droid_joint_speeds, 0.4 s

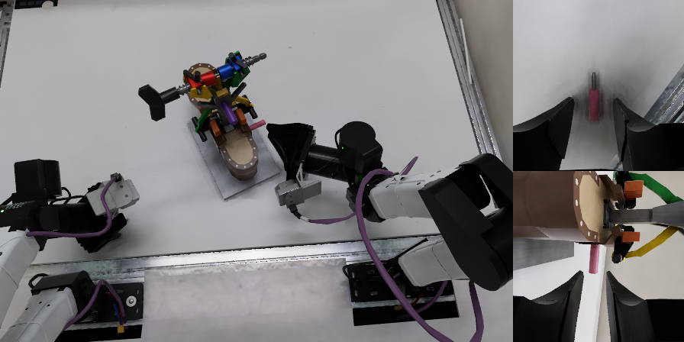R joints 25 89 16 58 -41 -90, 293 -73 103, 38 90 -20, 24 11 97, 25. L joints 5 56 24 -45 27 63, 154 267 21, 24 -44 -86, -88 -47 0, 44. Camera -30 -28 804, 33 -1 -94, -7 -100 -1

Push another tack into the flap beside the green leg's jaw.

[0.00, 0.00, 0.00, 0.00, 0.00, 0.00, 0.70, 0.00, 0.00, 0.00, 0.00, 0.00, 0.00, 0.53]
